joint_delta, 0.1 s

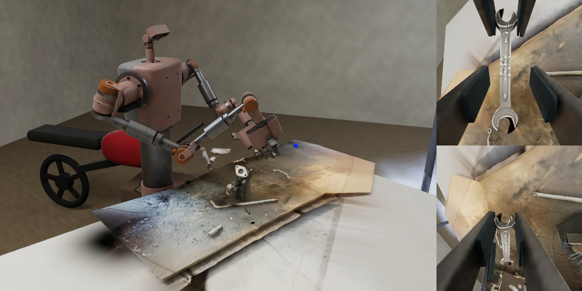R joints 155 -102 -101 -63 16 102 74, 622 -67 234, 36 29 -89, -69 -56 -46, 20. L joints -125 -103 153 -91 7 84 -7, 593 -22 215, 68 -27 -68, -68 -57 -45, 42. Camera 941 -1679 865, -32 88 -34, 94 34 0

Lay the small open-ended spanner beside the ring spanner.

R500501498503499498499480 L500500500500500500500458
